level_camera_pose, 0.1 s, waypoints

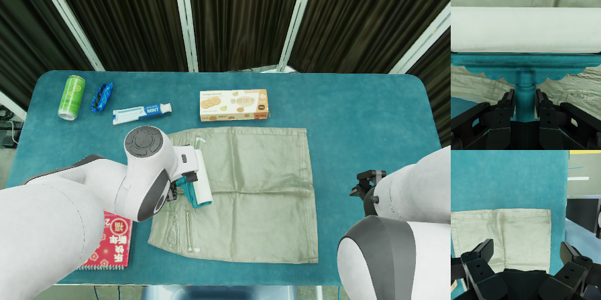R 260 563 78, 1 100 1, -7 1 -100, 85. L -147 816 210, -1 100 1, 25 2 -97, 26. Camera 885, 1 93 36, 100 -1 0
R565641270501600501493501400085 L463704302499600501525502403026

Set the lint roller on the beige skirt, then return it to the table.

L447702302501600500526500404000
